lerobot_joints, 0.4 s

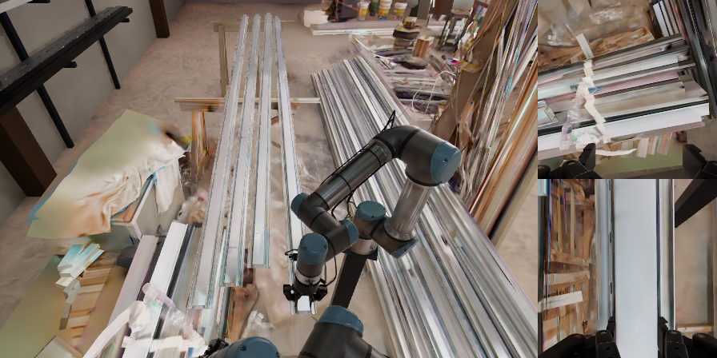R joints 142 -89 109 -111 -90 -54, 191 79 945, 0 1 -100, -96 -28 0, 42. L joints 72 -127 112 -103 -82 -15, 369 434 1175, 48 -1 -88, 2 100 -1, 88. Camera 167 571 1920, 21 -72 -67, -96 -29 1
{"right_j1.pos": 141.7, "right_j2.pos": -88.7, "right_j3.pos": 109.4, "right_j4.pos": -111.2, "right_j5.pos": -89.8, "right_j6.pos": -54.4, "right_grip.pos": 48, "left_j1.pos": 71.8, "left_j2.pos": -127.2, "left_j3.pos": 112.2, "left_j4.pos": -102.6, "left_j5.pos": -82.5, "left_j6.pos": -15.5, "left_grip.pos": 100}

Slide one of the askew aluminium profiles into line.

{"right_j1.pos": 141.6, "right_j2.pos": -90.5, "right_j3.pos": 111.5, "right_j4.pos": -111.1, "right_j5.pos": -90.1, "right_j6.pos": -55.0, "right_grip.pos": 2, "left_j1.pos": 71.8, "left_j2.pos": -127.2, "left_j3.pos": 112.2, "left_j4.pos": -102.6, "left_j5.pos": -82.5, "left_j6.pos": -15.5, "left_grip.pos": 100}
